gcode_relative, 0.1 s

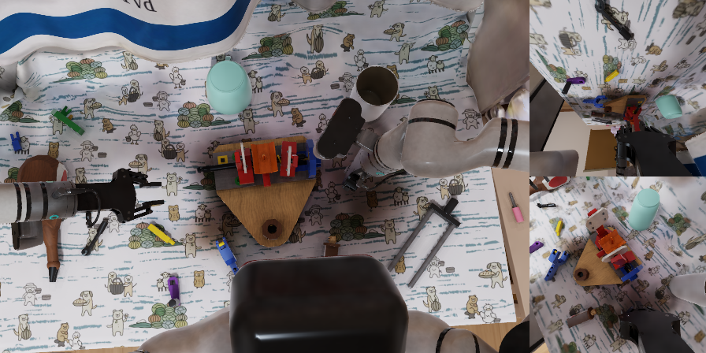R 288 -144 85, 8 12 -99, 84 -55 0, 0. L 258 210 149, 11 -79 -60, 99 10 5, 26. Camera 109 28 964, 20 -1 -98, -7 -100 0

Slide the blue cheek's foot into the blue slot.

T1 G91 G1 X5.3 Y5.1 Z-6.0 A0.9 B1.0 C6.1 S0.0
T2 G91 G1 X0.0 Y0.0 Z0.0 A0.0 B0.0 C0.0 S26.2
